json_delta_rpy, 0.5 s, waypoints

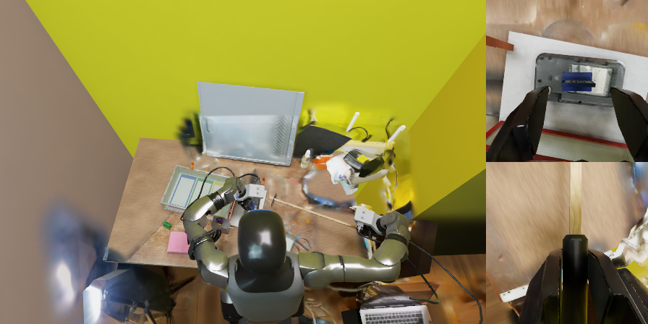R 159 -373 111, 15 31 -94, 90 -44 0, 18. L 298 25 68, -4 -37 -93, -99 10 0, 54. Camera -143 41 1156, 50 1 -87, -3 -100 -2

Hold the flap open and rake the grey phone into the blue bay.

{"right": {"position": {"x": 0.0, "y": -0.1, "z": -0.2}, "rotation": {"roll": 0.0, "pitch": -0.1, "yaw": -0.1}, "grip": 0.00}, "left": {"position": {"x": 0.3, "y": 4.9, "z": 7.3}, "rotation": {"roll": -3.3, "pitch": -1.0, "yaw": 7.0}, "grip": 0.14}}
